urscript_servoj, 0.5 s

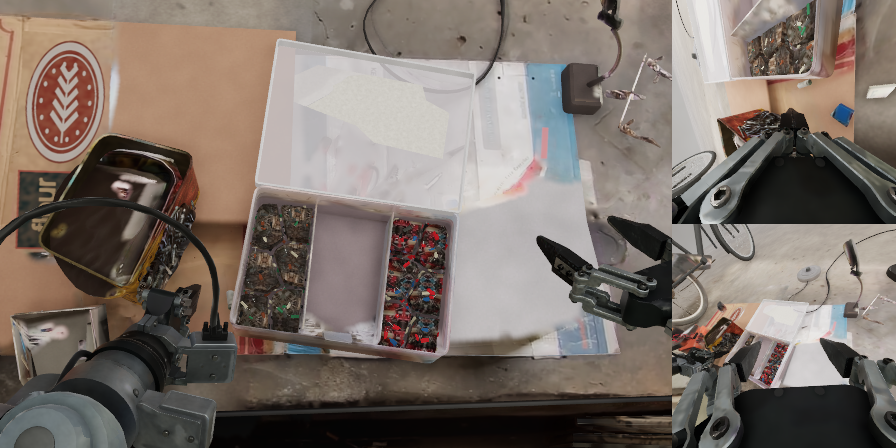R joints -65 20 6 108 79 -17 2, 503 -262 225, 70 41 -59, 32 -91 -26, 83. L joints 62 -69 -1 -94 66 15 42, 495 89 42, 62 -23 -75, -75 12 -65, 0. Camera 292 2 849, 33 -8 -94, -1 -100 8
servoj([-1.1389, 0.3482, 0.0977, 1.8898, 1.3764, -0.2990, 0.0331]) # right
rq_move(46) # right
servoj([1.0807, -1.2117, -0.0157, -1.6480, 1.1434, 0.2544, 0.7367]) # left
rq_move(255) # left

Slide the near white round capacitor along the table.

rq_move(49) # right
servoj([1.0262, -1.2438, -0.0025, -1.5964, 1.1304, 0.2470, 0.7913]) # left
